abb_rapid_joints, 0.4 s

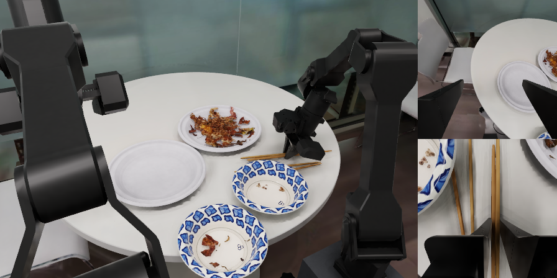R joints -26 115 73 -50 -19 -97, 337 -302 16, 11 31 -94, 95 -32 0, 8. L joints -1 72 77 -48 -1 1, 353 198 273, 73 0 -68, -2 -100 -2, 86. Camera -172 189 558, 72 -36 -59, -45 -90 0
T_ROB_R: MoveAbsJ [-25.6,115.5,73.3,-49.8,-19.0,-97.2], vmax, fine, tool0;
T_ROB_R: g_MoveTo 8.2;
T_ROB_L: MoveAbsJ [-1.1,72.2,77.4,-48.1,-1.1,0.7], vmax, fine, tool0;
T_ROB_L: g_MoveTo 86.0;

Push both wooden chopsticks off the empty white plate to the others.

T_ROB_R: MoveAbsJ [-25.6,115.6,73.2,-49.5,-19.0,-97.2], vmax, fine, tool0;
T_ROB_R: g_MoveTo 23.2;
